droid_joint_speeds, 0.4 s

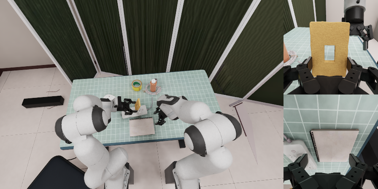R joints 13 0 5 -153 65 142 2, 373 -49 110, -5 57 -82, -100 -7 1, 85. L joints 38 14 -29 -142 -75 111 107, 453 109 171, 11 -94 -32, -99 -12 -1, 67. Camera -98 39 1238, 53 2 -85, -1 -100 -3

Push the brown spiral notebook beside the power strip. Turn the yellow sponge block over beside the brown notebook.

[-0.20, 0.08, -0.20, 0.20, 0.24, -0.78, -0.37, 0.00, 0.01, 0.11, -0.03, 0.00, -0.11, -0.22, 0.11, 0.68]
